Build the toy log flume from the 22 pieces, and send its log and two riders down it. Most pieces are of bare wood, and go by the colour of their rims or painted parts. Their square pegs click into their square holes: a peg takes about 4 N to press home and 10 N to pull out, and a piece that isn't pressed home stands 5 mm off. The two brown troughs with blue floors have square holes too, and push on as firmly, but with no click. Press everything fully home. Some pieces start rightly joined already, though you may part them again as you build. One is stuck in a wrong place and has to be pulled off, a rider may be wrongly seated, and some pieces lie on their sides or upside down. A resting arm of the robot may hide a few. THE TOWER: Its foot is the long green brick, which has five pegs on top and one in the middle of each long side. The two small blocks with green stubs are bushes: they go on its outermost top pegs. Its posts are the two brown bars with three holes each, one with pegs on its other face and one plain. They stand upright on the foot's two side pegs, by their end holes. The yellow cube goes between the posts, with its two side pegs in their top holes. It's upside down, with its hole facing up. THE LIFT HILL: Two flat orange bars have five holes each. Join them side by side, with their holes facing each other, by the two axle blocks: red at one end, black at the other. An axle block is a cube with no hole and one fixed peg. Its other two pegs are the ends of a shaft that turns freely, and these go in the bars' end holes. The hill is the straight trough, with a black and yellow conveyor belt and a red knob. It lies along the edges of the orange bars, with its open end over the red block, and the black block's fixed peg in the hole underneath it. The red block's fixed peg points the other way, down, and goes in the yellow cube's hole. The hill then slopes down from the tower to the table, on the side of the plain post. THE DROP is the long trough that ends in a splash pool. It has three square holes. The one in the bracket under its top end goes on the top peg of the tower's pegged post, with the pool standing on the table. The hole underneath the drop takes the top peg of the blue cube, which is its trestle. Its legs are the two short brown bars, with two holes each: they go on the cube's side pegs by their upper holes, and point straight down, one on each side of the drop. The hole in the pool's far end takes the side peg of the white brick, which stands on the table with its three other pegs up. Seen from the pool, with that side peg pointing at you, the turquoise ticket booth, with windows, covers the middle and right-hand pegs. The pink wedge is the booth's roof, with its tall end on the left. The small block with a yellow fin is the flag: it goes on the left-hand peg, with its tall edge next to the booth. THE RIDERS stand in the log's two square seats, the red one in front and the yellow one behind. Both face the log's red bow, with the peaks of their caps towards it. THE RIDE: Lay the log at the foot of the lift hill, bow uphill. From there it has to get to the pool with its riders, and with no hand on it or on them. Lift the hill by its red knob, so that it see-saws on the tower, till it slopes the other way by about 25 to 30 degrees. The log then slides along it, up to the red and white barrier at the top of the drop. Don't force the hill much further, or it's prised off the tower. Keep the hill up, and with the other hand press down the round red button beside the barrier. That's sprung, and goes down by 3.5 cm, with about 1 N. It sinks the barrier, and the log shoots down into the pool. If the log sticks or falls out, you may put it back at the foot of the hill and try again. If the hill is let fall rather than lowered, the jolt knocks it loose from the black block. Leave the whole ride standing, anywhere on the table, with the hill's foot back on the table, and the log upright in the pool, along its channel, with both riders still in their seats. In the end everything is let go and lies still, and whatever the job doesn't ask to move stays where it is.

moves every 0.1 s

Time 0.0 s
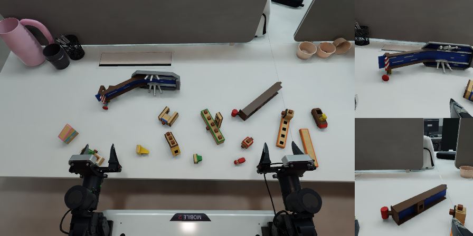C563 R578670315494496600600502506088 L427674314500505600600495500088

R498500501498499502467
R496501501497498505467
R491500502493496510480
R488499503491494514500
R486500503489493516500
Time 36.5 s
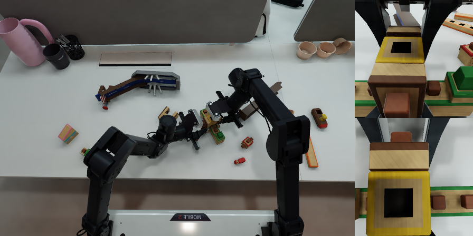C563 R533703350453585477460502592031 L522701346588528538539502408031

R504500502 L496500499
R503501502 L497500499
R503501502 L498500498
R503501502 L499500498
R503501502 L499501498
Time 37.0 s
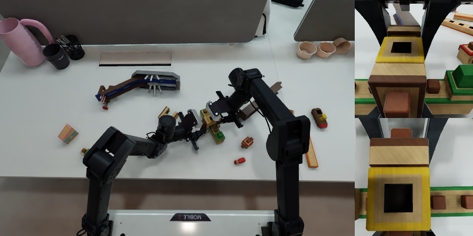C563 R533703350452585477460502592031 L522701346588528538539502408031

R503501502
R503501501
hold
L500499502
L500499502
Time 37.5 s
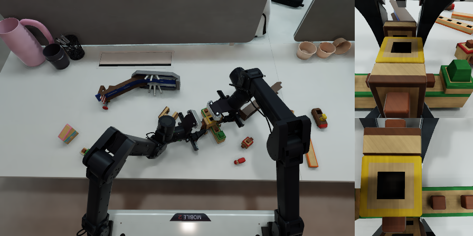C563 R534703351453586479461502592031 L522702345589528537538501407031

L500499502
L500499502
L500499502
hold
hold
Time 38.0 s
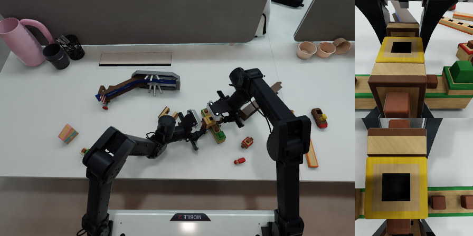C563 R534703351453586478461502592031 L522702346588528538539502408031

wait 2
L500501500500499500490
L500502500
L502502501
L504502501
L505503501
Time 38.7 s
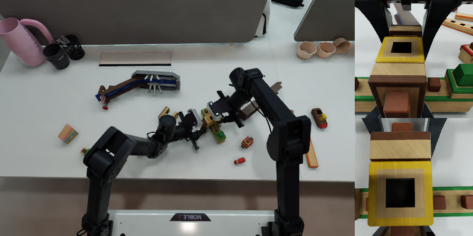C563 R534703351454586478461502592031 L522701347588527539540503408031

L505503501
L504503500
R497499500 L504503500
R497499499 L503503500
R496499499 L502503500
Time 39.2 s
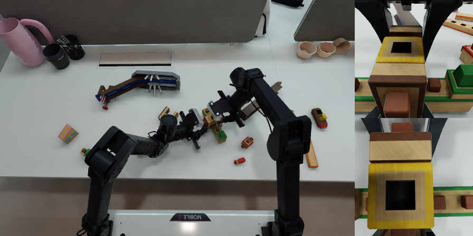C563 R535704351455587479461502592031 L523701347588527539540503408031

R496499499 L502502499
R496499499 L502502499
R496499499 L502502499
R496499498 L502502499
R496499498 L501501499
hold
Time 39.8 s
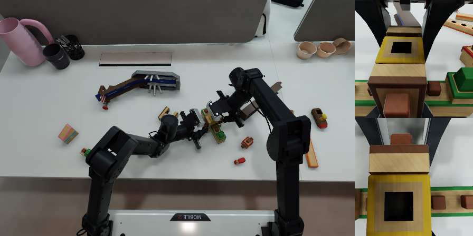C563 R534703351454586479460502592031 L524702347588528539540502408031

hold
R496499498499500502490 L501498500
R492497496499499503490 L503495500501500499490
R488497494498498504490 L505493500502500498490
R485496492497498505490 L506491500503501498490
R484495491497498506490 L508490501503501498490
R482495491497498506490 L510489501503501497490
R479494489496498508490 L511487501504501497490
R476493487495497509490 L511485500504501496490
R477493487496497508490 L509486499504502497490
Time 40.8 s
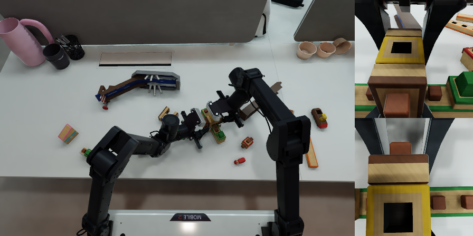C563 R534703351454586479461502592031 L525702348588528539540502408031

R477493487496497508490 L509486499504502497490
R477493487496497508490 L509486499504502497490
R477493487496497509490 L509486499504502496490
R477493487496497509490 L509486499504502496490
R477493488496497509490 L509486500504502496490
R477492488496497509490 L509485500505502496490
R477492488496497509490 L509485500505502496490
R482494491497498507490 L507487499504502497490
R487495494498498505490 L506489499503501497490
R490496496499499504490 L505491499503501498490
R490496496499499504490 L505491499503502498490
R492497497499499503490 L504492498502501498490
R495498499 L503493498
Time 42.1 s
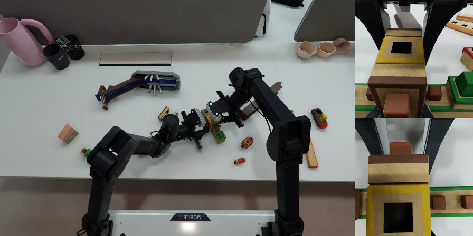C563 R534703351454586479461502592031 L525702347588528539540502408031

R497498500500500502490 L502494498
R499499501500500501490 L502496497501501499490
R502500503501501500490 L501497497
R503500503 L501498497
R502500503 L501497497
R502500503 L501497498
R502500504 L501497498
R502500504 L501497498
R502500504 L501497498
R502500503 L501497498
R503500503 L501497498
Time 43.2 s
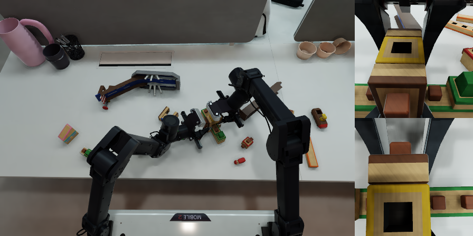C563 R534703350454586478461502592031 L525702347588527539540502409031

R502500502 L501498498
R502500502 L501498498
R502501502 L501498498
R502501502 L501498498
R502501502 L501498498
R502501502 L502499498
R502501502 L502499499
R502501502 L501499499
R502501502 L501499499
R502501502 L501499499
R502501502 L501499499
R502501502 L501499499
R501501502
R501501502
R501501502
R501501502
R501501502
R502500503501500499519 L501493499
R503499504502501500519 L502488499
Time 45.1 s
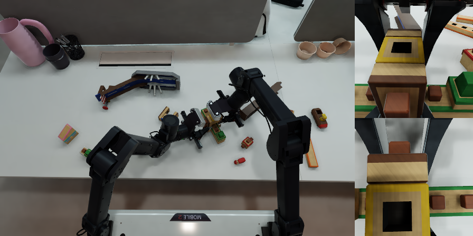C563 R534703351453586480461501592040 L525700347588527539540502408031

R503500503501501500516 L498479498501503502490
R500501497 L494474499501504504490
R500497497 L485483495501510508490
R501492497500499500500 L477495492501515511490
R507483499501501500500 L470507486499519511490
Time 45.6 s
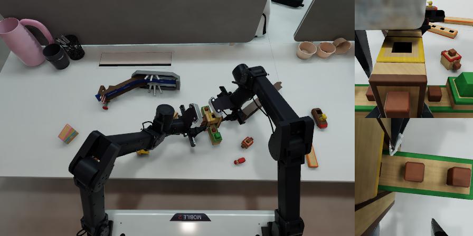C563 R536701355453587486464496593049 L521691343592532522521505402031

R511476495500502500500 L464513489499516512490
R517472496499505501500 L461514491500514508490
R521475495497507500500 L462513489500513505490
R526483497496511500513 L469512489499511502490
R528490498495513500513 L475509492499508501490
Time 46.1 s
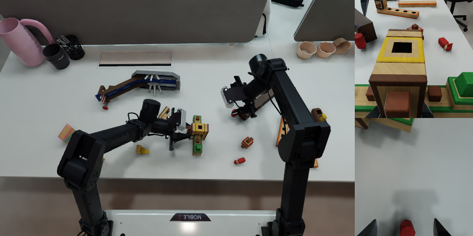C563 R547690360452588497477490597057 L508693336593536497495504400031

R530496499495515500508 L481507496499505500490
R531502500494516500500 L483509497498503501490
R530504500494517500500 L484510497498502501490
R530506499494517501500 L484511497498502500490
R530506498495517501500 L484512497497501499490
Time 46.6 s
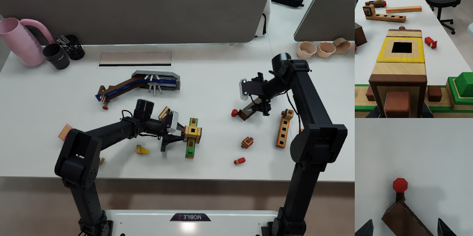C563 R565690365454588510506492600062 L503693333595531489486505401031

R530506498495516501500 L484514497497501499490
R529505497495516501500 L486517497497501500490
R529506496495517502500 L488519497497500500490
R530506494495517502500 L491520498497499501490
R530506494495517502500 L493521500497499502490
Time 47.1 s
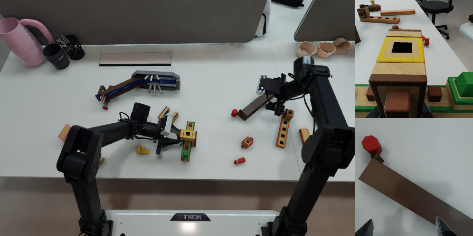C563 R583692367459588522535493593062 L499697331596525485483504402031

R530506493496517503500 L494521502498498503490
R529506492496517503500 L495520502498498503490
R529505491496516503500 L495517502498498503490
R528506490496516503500 L495515502498498504490
R529506489496517503500 L495512501498498504490
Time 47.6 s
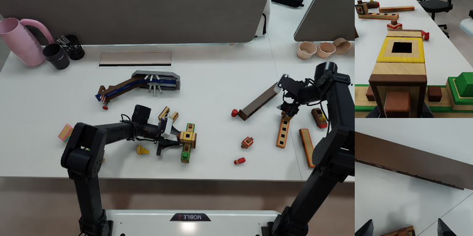C563 R601694366465588533561494579062 L499701331596525484483505402031

R529506488497517504500 L495510501497498504490
R529506488497517504500 L495510502497497504490
R528506487497516504500 L495510502497497504490
R527506486497516504500 L495510502497498504490
R526506484497516504500 L496510502498498504490
